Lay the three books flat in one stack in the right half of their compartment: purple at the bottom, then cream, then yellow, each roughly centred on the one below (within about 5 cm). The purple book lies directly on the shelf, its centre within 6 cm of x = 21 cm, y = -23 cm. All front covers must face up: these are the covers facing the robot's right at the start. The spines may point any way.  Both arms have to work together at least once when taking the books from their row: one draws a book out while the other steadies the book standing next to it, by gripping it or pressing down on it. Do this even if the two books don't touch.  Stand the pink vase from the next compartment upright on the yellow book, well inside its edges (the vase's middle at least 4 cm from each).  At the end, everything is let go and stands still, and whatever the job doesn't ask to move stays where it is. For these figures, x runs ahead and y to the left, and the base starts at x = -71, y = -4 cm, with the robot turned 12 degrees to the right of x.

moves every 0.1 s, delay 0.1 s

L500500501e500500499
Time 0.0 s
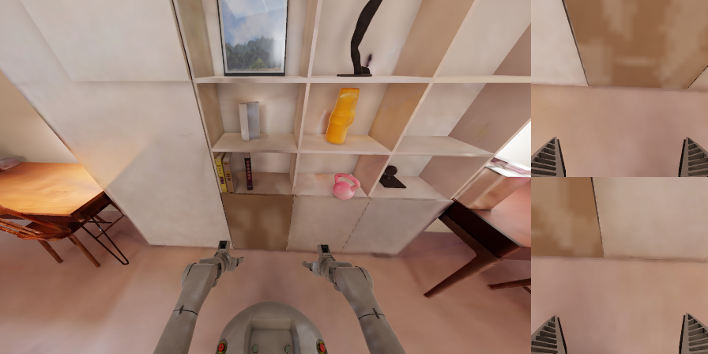C535 R565713347501587549600499499119e553605230 L453709351503586552600497499119e438606231 E500536

L500499503502500499500e498499498
L500498506504500498500e496499495
L500498507506501498500e494498492
L498497507508501497500e492497489
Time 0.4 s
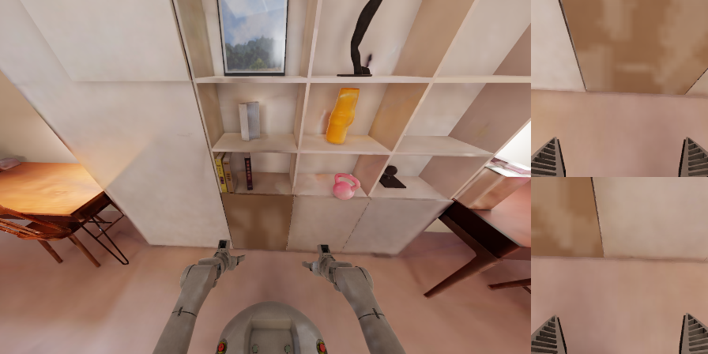C535 R565713347501587549600499499119e553605230 L454708354505583555600495498119e438605230 E500536

L497495508510501496500e491496487
L494493508511501496500e490496486
L494489508512501496500e488495486
L491485507513501497500e487494485
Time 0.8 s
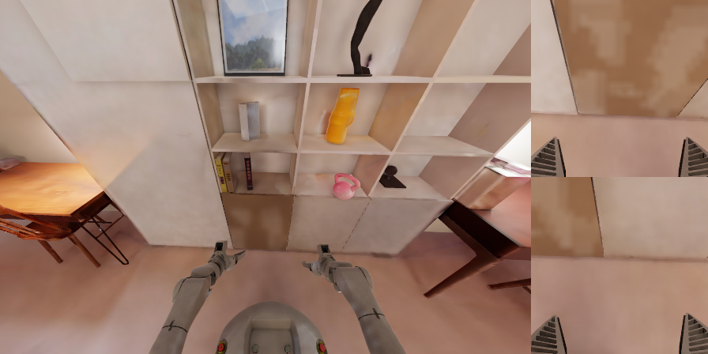C535 R565713347501587549600499499119e553605230 L454705358510575565599491496119e435604226 E500536

L488481505514501497500e487493484
L486477503515501497500e486492483
L484473500515501497500e486491483
L481469496516501498500e486490483
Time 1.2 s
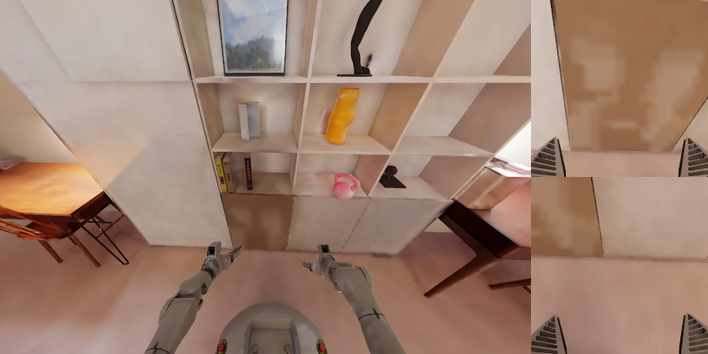C535 R565713347501587549600499499119e553605230 L450695362515557581599486491119e429601219 E500536

L479465493516501499500e486490483
L477463489516502500500e486489483
L476460486516502500500e486489484
L477460483515501501500e486489485
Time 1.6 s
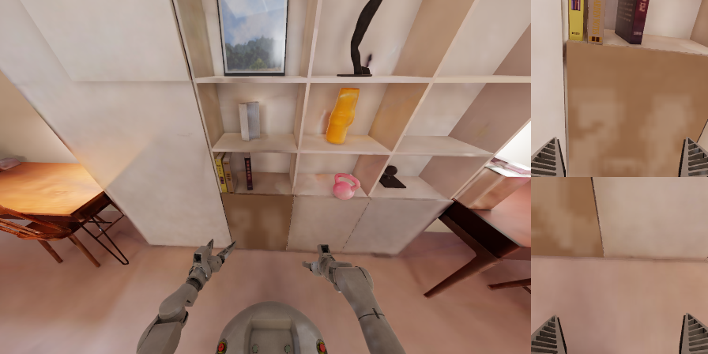C535 R565713347501587549600499499119e553605230 L444681361518539590598487486119e425598214 E500536

L478460481514501502500e487489487
L479461480514501502500e488489488
L480464480513501503500e490490490
L482467480511501503500e491491491
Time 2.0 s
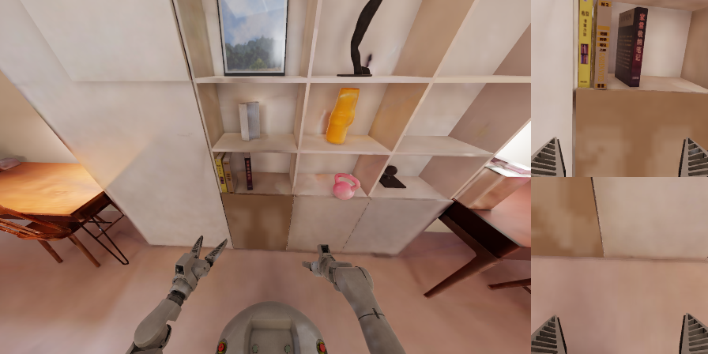C535 R565713347501587549600499499119e553605230 L435662354519517597598493482119e419594209 E500536

L485471482509501503500e492491491
L488477484507501503500e493493493
L490483487505501502500e495495495
L493490492503500501500e497497497
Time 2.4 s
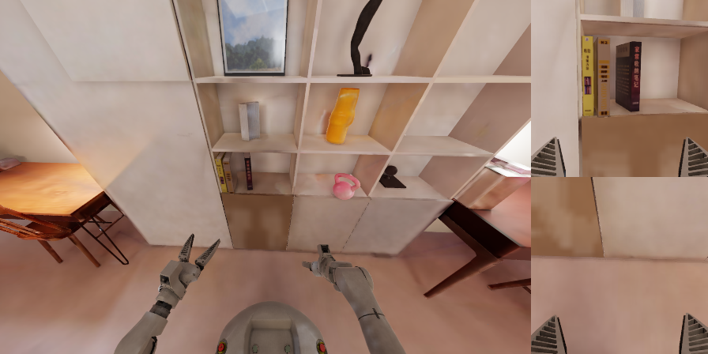C535 R565713347501587549600499499119e553605230 L431651347521506598598499479119e417591206 E500536

L496497496e498499499
L497500498
L499501498
hold
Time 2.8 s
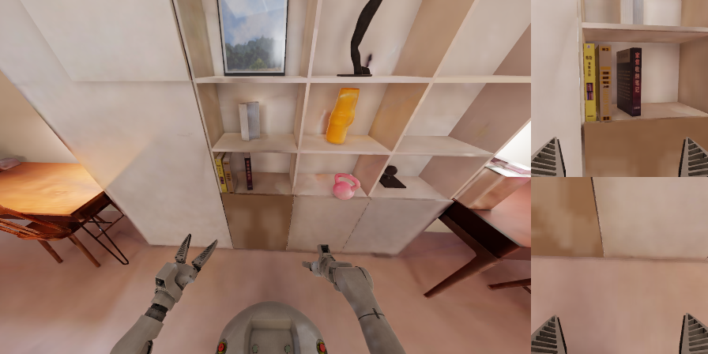C535 R565713347501587549600499499119e553605231 L429649346521504598598500479119e416590205 E500536

hold
R498493507502499500500e501500500
R491474527507498498500e504501502
R478445553513496497500e508502504
R465418570519494497500e513502507
R451396573523492497500e517503508
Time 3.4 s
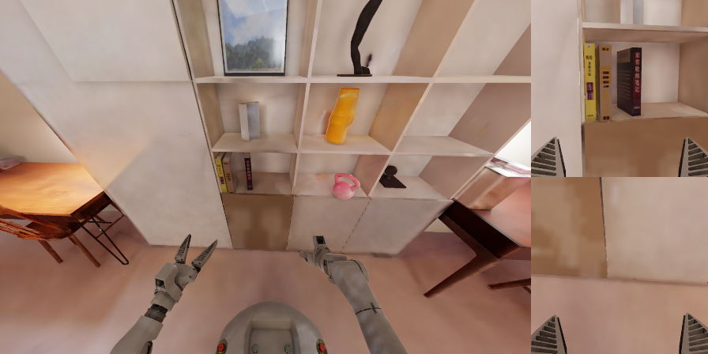C535 R558699361501580559600496503119e555606231 L429650346521504598598500479119e416590205 E500536

R436381563525491498500e520502509
R425373546525491500500e523502510
R418375522523490503500e525501510
R418383498520489505500e527500510
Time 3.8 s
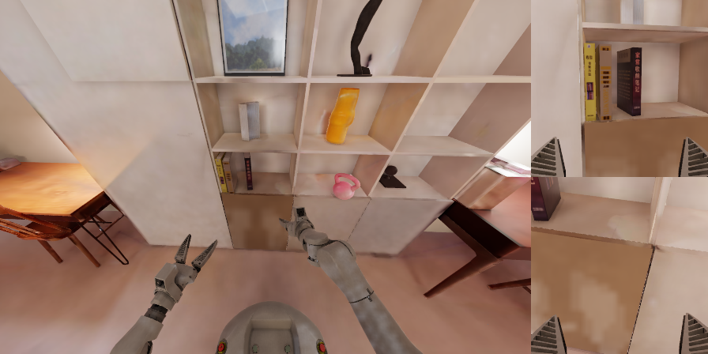C535 R529653382492557582599494514119e563607234 L429650346520504598598500480119e416590205 E500536

R423397476516489505500e527499509
R434414462512489505500e526498509
R447433455509490505500e525497507
R461451456506492505500e522497505
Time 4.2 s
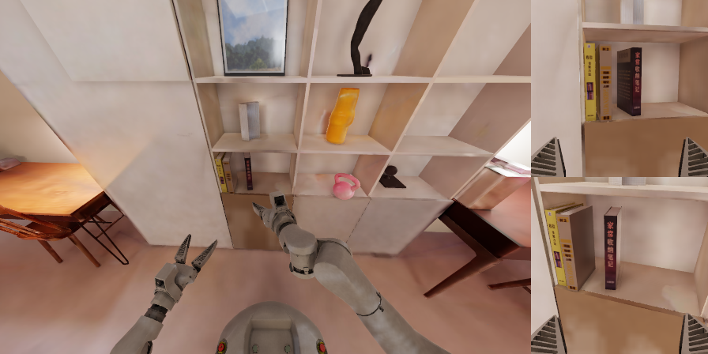C535 R500618373476540588596497527119e572606237 L429650346520504598598500480119e416590205 E500536

R473466464503494504500e516497504
R486480478501496502500e509498504
R495491491e504499502
R499498497
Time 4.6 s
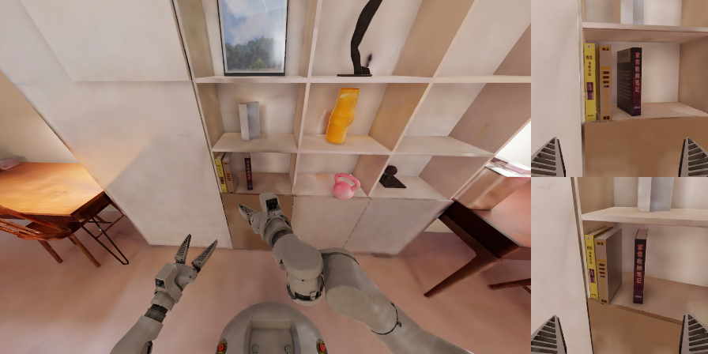C535 R488604359467534588594501535119e578605239 L429650346520504598598500480119e416590205 E500536

R499500497
R499500497
hold
hold
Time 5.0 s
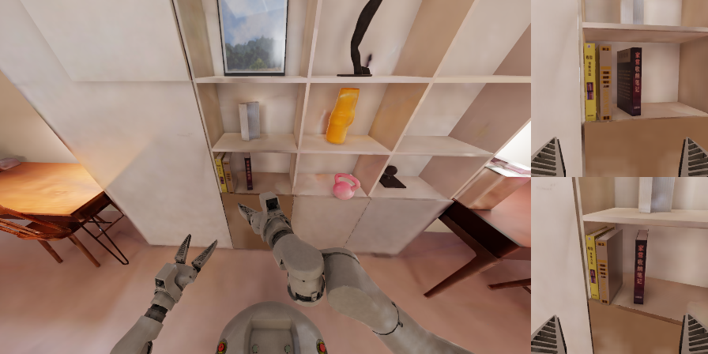C535 R488603358466534588593501536119e578605240 L429650346520504598598500480119e416590206 E500536

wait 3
B505499500
B510499499
B515498499
B519497499
B520496498
B521496498
B521495498
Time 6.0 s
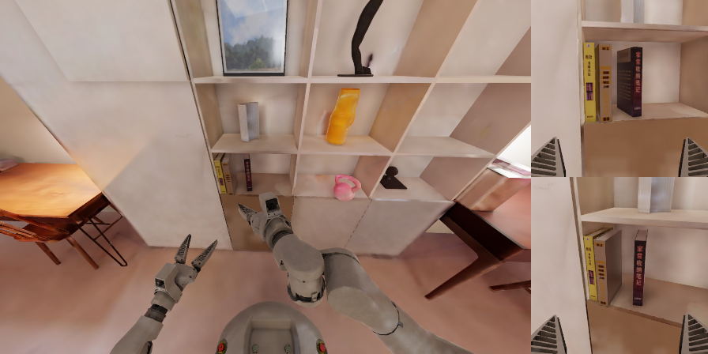C536 R489607356467534588594501535119e578609237 L430653345521504598598500479119e416594205 E500536

B521495498
B521495498
B521496498
B521496497
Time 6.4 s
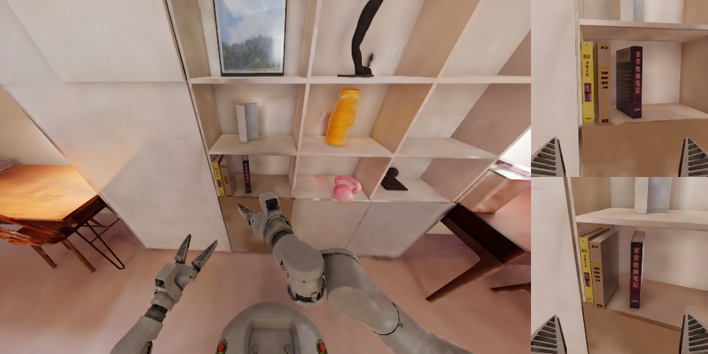C536 R488606356467534588594501535119e577608237 L429653344521504598598500479119e415593204 E500536

B521496497
B521495498
B521495498
B521495498
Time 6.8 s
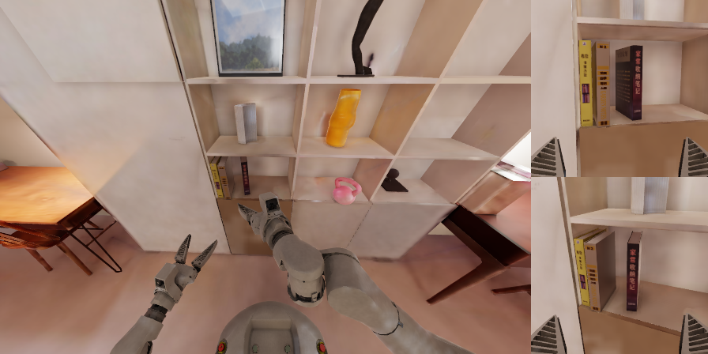C536 R489601360467534588594501535119e579604241 L430648349521504598598500479119e416588209 E500536

B521495498
B521496498
B521496498
B521496498
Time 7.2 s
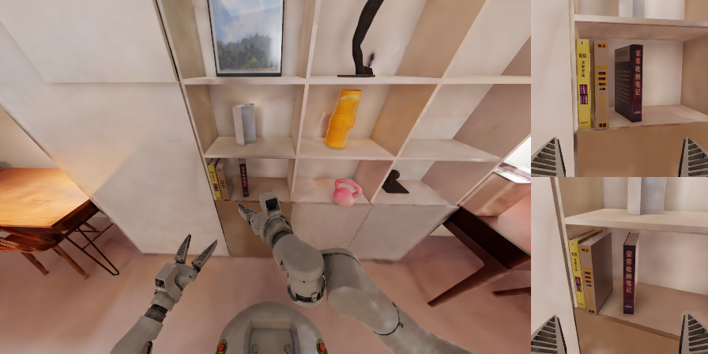C536 R487604357466534588593501536119e577606238 L428651345521504598598500479119e415591205 E500536

B520495497
B520495497
B520495498
B521495498
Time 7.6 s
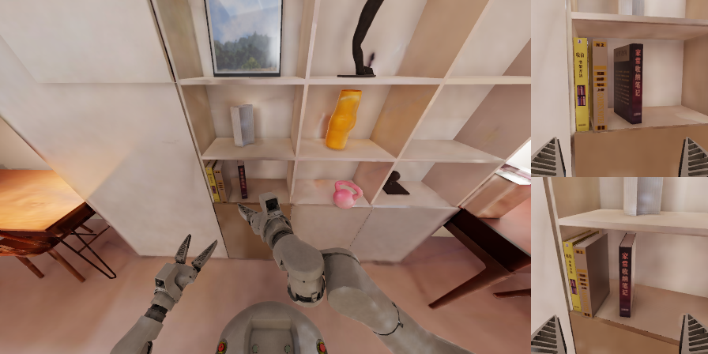C536 R485608358467534588594501535119e574610238 L426654347522504598598500478119e412595206 E500536

B521496498
B521496498
B521496498
B521495497
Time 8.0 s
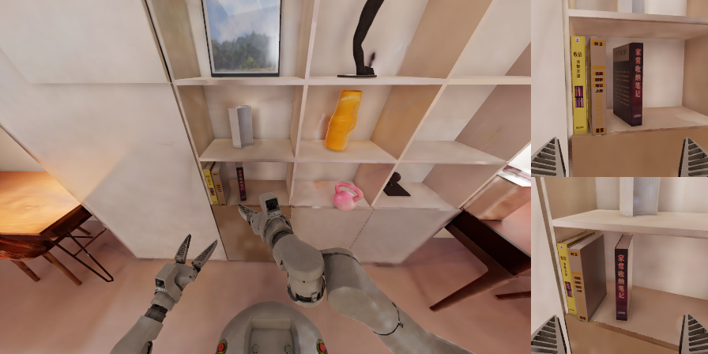C536 R487604359467534588594501535119e577607240 L428651348521504598598500479119e415591207 E500536

B521495497
B521495498
B521495498
B521496498
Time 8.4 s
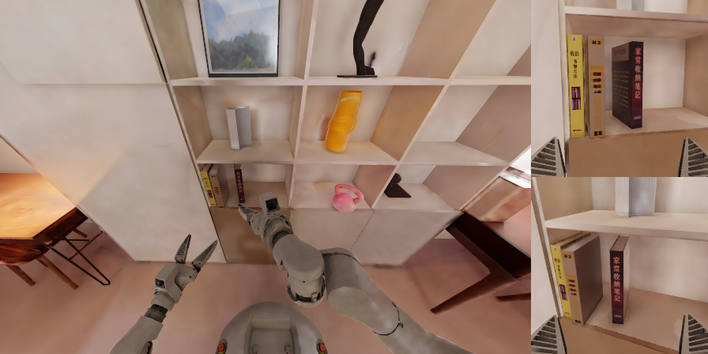C536 R489608358467534588594501535119e579610239 L430654346521504598598500479119e416595206 E500536

B521496498
B521496498
B521495498
B521495498
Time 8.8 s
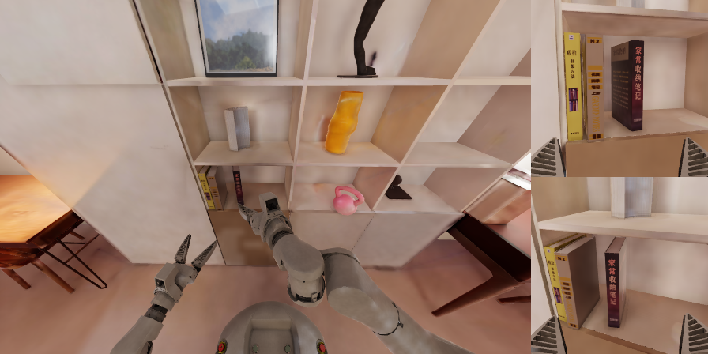C536 R489606357466534588593501536119e580608239 L430652345520504598598500480119e417593205 E500536

B521495498
B521495498
B521496498
B521496498
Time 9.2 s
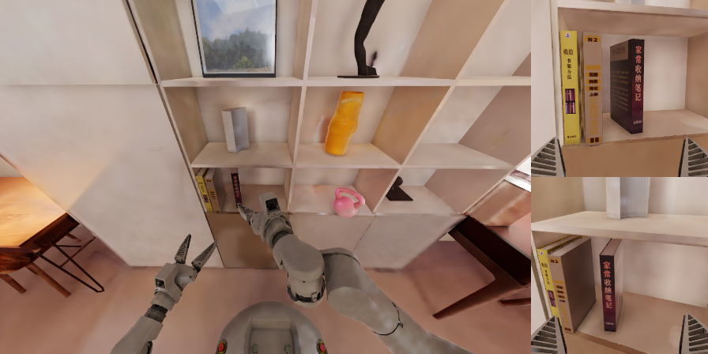C536 R490604356466534588593501536119e580607237 L431651344521504598598500479119e418591204 E500536

B521496497
B521495497
B521495498
B521495498
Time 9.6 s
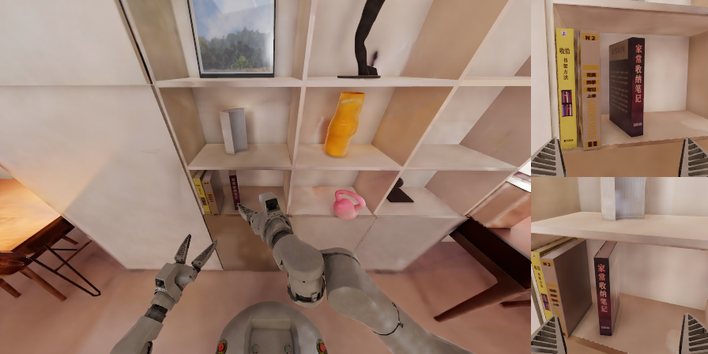C537 R489608356466534587593501536119e579610238 L430654344520504598598500480119e417595203 E500536

B521495498
B521496498
B521496498
B521496498
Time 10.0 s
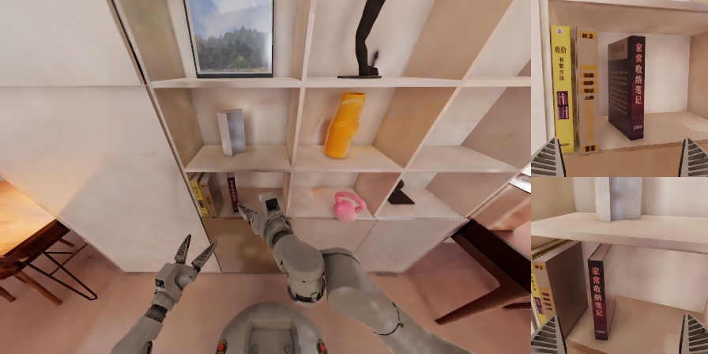C536 R489606357467534588594501535119e578608237 L430652345521504598598500479119e415593205 E500536

B516496498
B511497499
B506498499
hold
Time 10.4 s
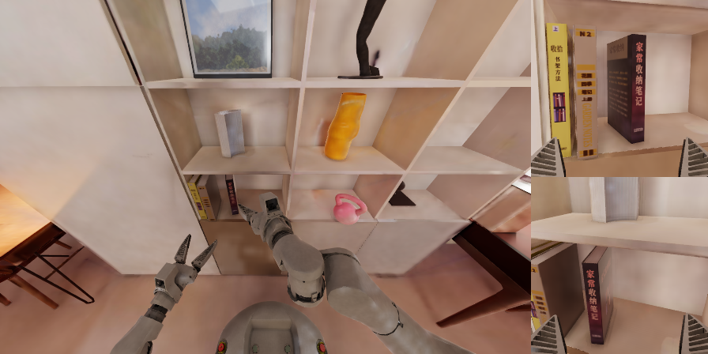C536 R490604358467534588594501535119e579606239 L431650346521504598598500479119e417591206 E500536

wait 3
L501501503e501501502
L503504510500497499500e504505506
L508508521499494498500e508510511
L514511530499493498500e512514517
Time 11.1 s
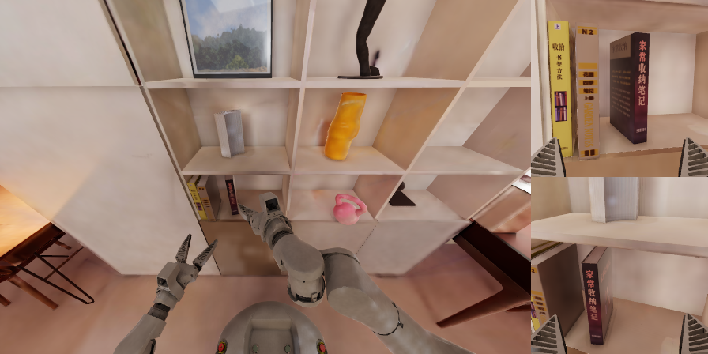C536 R490604358467534588593501535119e579606239 L431652348518504598598499482119e418592208 E500536

L517510538499491498500e515517523
L520508544499489498500e518519527
L523503547499489499500e520519531
L526497547500489500500e521518534
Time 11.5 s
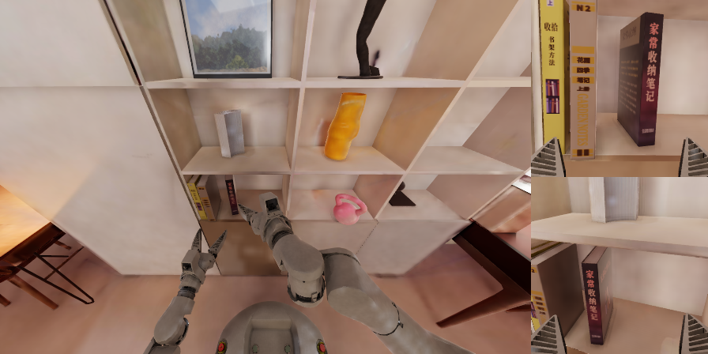C536 R490604358467534588593501535119e579606239 L437656360506506600600496494119e423598215 E500536

L528490546502489500500e522516536
L528484543502490501500e522514537
L526478539503490502500e520510535
L523474533503491503500e518508532
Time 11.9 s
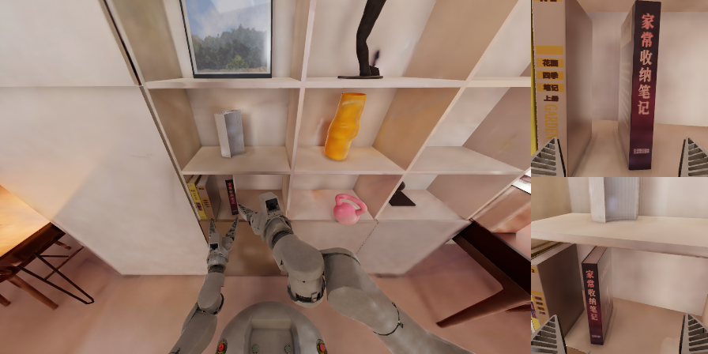C536 R490604358467534588593501535119e579606239 L448654378489505599599497511119e432604229 E500536

L520474526503493502500e516505527
L515477519503495502500e512503520
L510484513503497501500e508502514
L505493507e504501507
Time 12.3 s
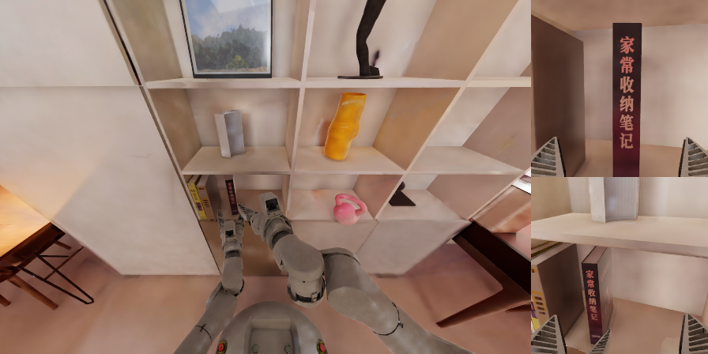C536 R490604358467534588593501535119e579606239 L455645387479501598598499521119e437606238 E500536

L502496503
L502497501
L502497501
L502497501
L502497501
L502497501
L501498501
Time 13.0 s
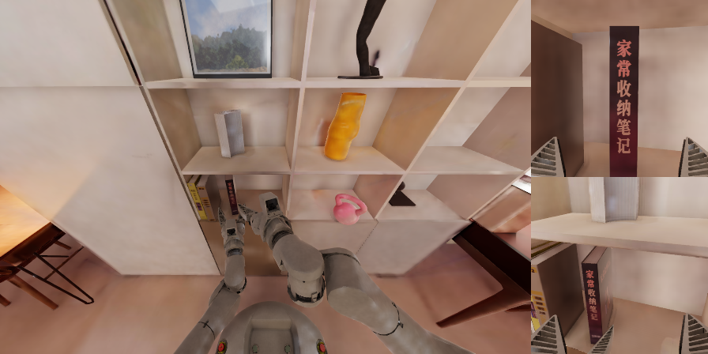C536 R490604358467534588593501535119e579606239 L456645388479500598598499521119e438607240 E500536

L501498501
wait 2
L499499506500500500460
L498499512500500500460
L497501515499500500476
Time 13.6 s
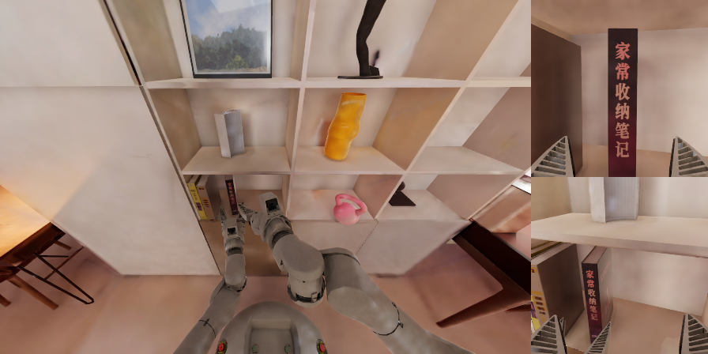C536 R490604358467534588593501535119e579606239 L456644389479500598598499521088e438607241 E500536

L495502514
L494502515
L493502515
L493502512
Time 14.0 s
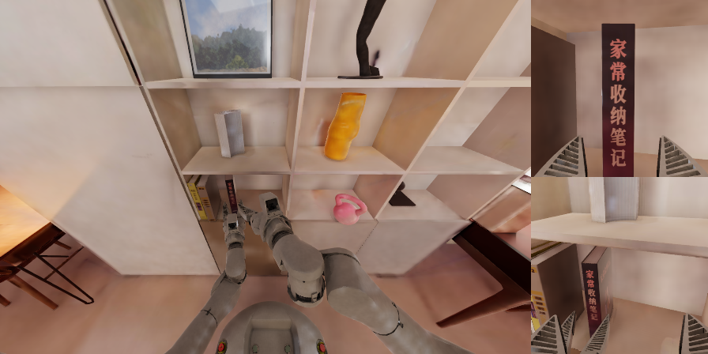C536 R490604358467534588593501535119e579606239 L456644395479500598598500521075e439607245 E500536

L493502512
L493502512
L494501509
L494501508
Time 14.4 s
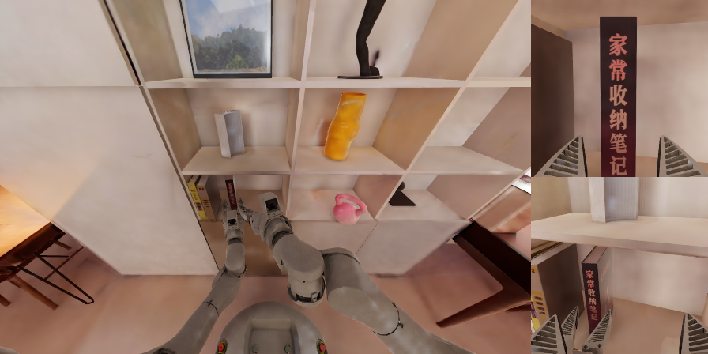C536 R490604358467534588593501535119e579606239 L455644399479500598598500521075e439606249 E500536

L494501509
L494500510
L494500509
L494500509
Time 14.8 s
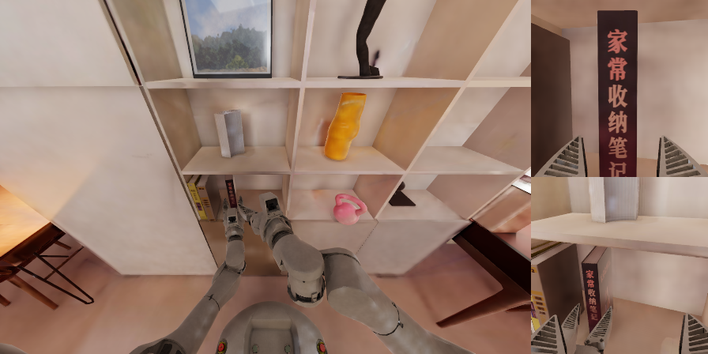C536 R490604358467534588593501535119e579606239 L454644402479501598598500521075e439606253 E500536

L494500508
L494500507
L494500504
L495501504
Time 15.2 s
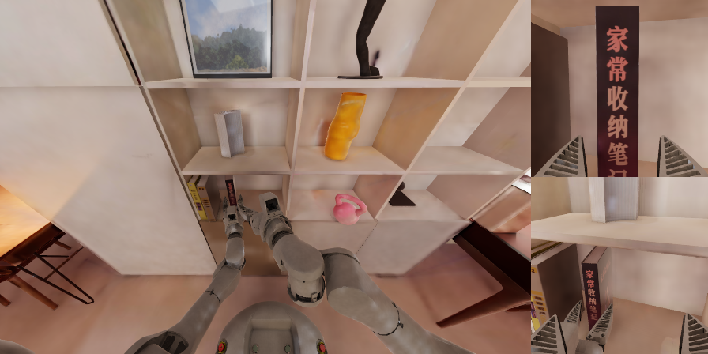C536 R490604358467534588593501535119e579606239 L454644405479501598598500521075e439606255 E500536

L495501504
L495500505
L494500505
L495501504
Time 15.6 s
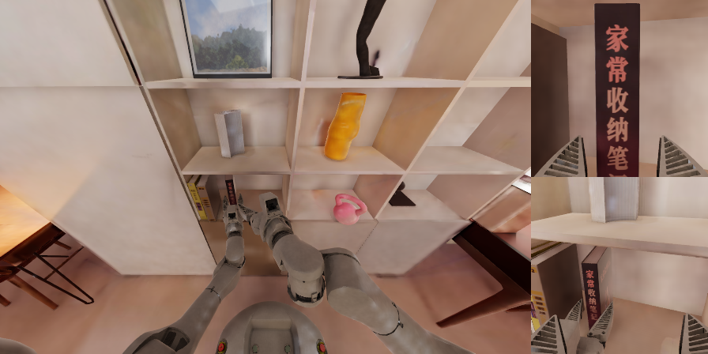C536 R490604358467534588593501535119e579606239 L453644407479501598598500521075e439605257 E500536

L495501503
L495501503
L495501503
L495501502500498500460
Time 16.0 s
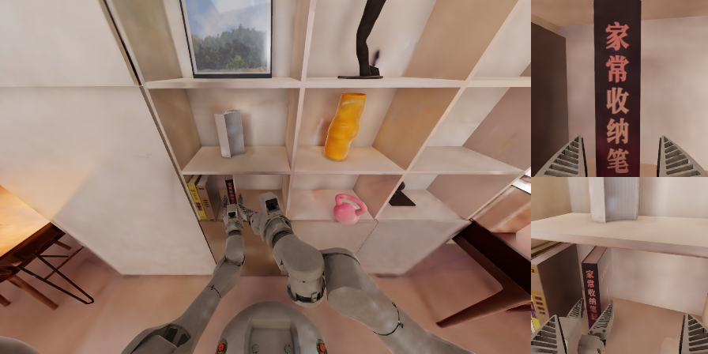C536 R490604358467534588593501535119e579606239 L453644408479501598598500521075e440605258 E500536

L495501501500498500460
L497500500500499500460
L498499500500500500460
L497499500500500500460
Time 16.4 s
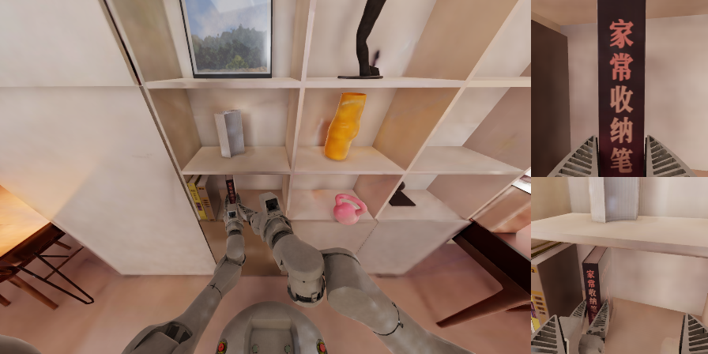C536 R490604358467534588593501535119e579606239 L453644408478501598598500522046e440605259 E500536

L497501500500500500460
L497498499
L496492499
L496495499
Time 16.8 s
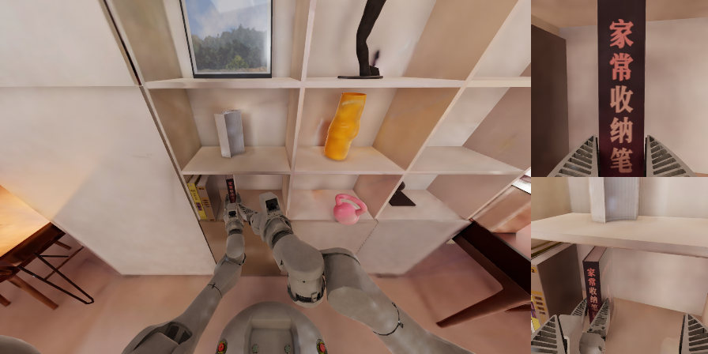C536 R490604358467534588593501535119e579606239 L453642409479500598598500521046e440605258 E500536

L495501498
L495503498
L495502499
L495502499
L495502499
L495502499
L495502499
L495502499
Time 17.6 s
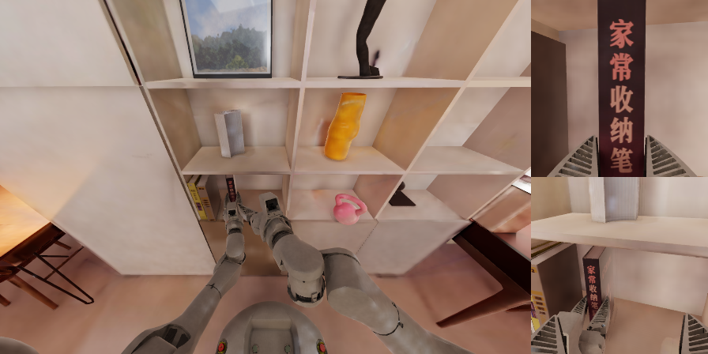C536 R490604358467534588593501535119e579606239 L453641409479500598598500521046e439605257 E500536

L497502499
L498501499
hold
hold
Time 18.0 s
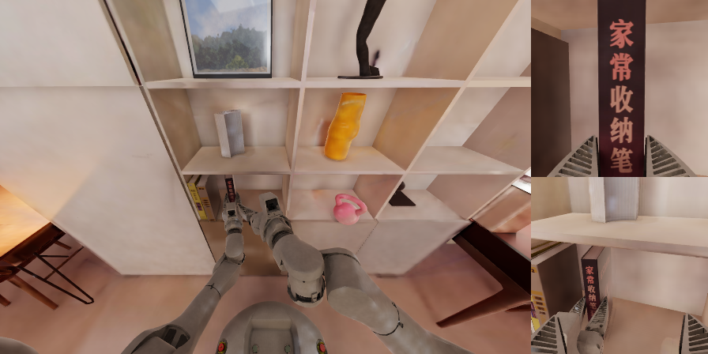C536 R490604358467534588593501535119e579606239 L452642408478500598598500522046e439605257 E500536

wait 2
L504496497501501495490
L507493493502501490490
Re489501487 L509491490503501489490
Re486502483 L508492492502501491490
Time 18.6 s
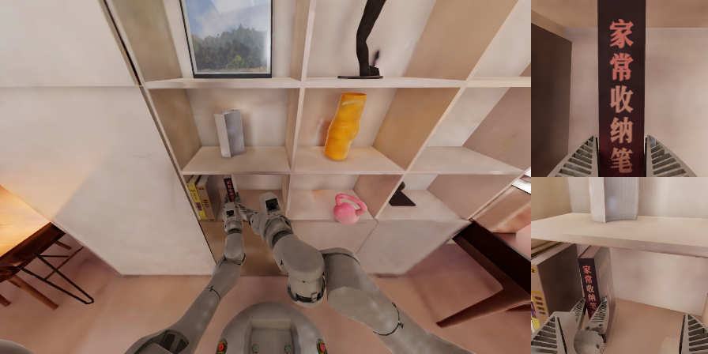C536 R490604358467534588593500535119e579606238 L453641407479501598597492521046e440606254 E500536

R499502498 L508494492502502490490
L510496490503502487490
Re490500489 L510496489503501487490
R501499501e488500487 L511498489503501487490
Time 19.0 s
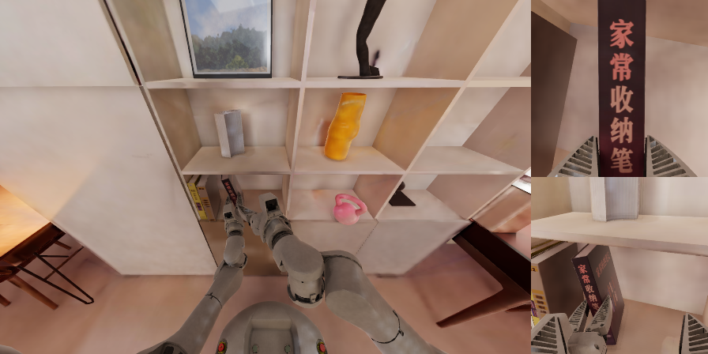C536 R489605357466535588593501536119e576607235 L456639404482501598596478518046e441606250 E500536

L511499489503502486490
L510500490503502487490
R495498503501500500460 L509501491503502488490
R490498505501500500460e484501499 L510503491502502487490
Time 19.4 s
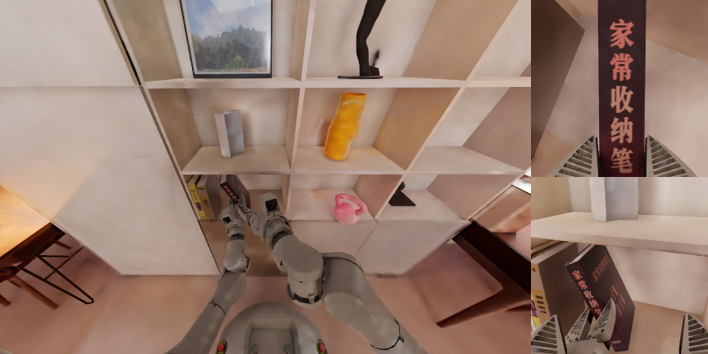C536 R489605358466535588593501536109e572607232 L461639400485500599590458514046e443607246 E500536

R486498506500499500460e481501500 L510505490502501487490
R485500504499499500460 L510504491502501487490
R485499504500499500460 L510506491502501487490
R487498506501499500460 L510506491502502487490
